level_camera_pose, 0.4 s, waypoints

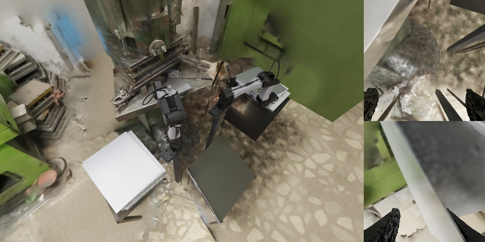R 714 1187 1028, 22 44 87, -49 82 -28, 47. L -75 957 738, 26 88 40, 87 -3 -50, 93. Camera 1358, 0 85 53, 100 0 0
R679797507522544587451582472047 L481739435526588540587497450093

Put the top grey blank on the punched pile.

R679801506519550585448578466048 L471744422514593534596495473094
